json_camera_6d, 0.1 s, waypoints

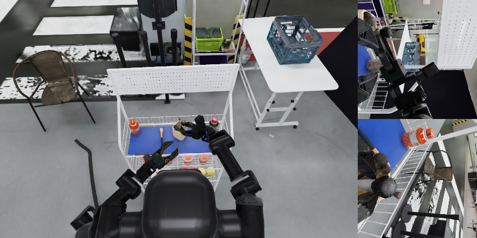R 26 49 1362, -70 -21 68, 66 -57 50, 32. L -19 149 1211, 70 -60 39, 71 57 -41, 41. Camera 1277, -2 -57 -82
{"right": {"position": [0.026, 0.049, 1.362], "rotation": [-0.288, -0.795, -0.535, 0.655, -0.571, 0.495], "gripper": 0.032}, "left": {"position": [-0.019, 0.149, 1.211], "rotation": [-0.026, -0.562, -0.827, 0.712, 0.570, -0.410], "gripper": 0.041}}

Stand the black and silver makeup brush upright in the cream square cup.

{"right": {"position": [0.026, 0.046, 1.362], "rotation": [-0.294, -0.786, -0.544, 0.662, -0.578, 0.478], "gripper": 0.033}, "left": {"position": [-0.018, 0.149, 1.212], "rotation": [-0.033, -0.566, -0.823, 0.713, 0.564, -0.416], "gripper": 0.041}}
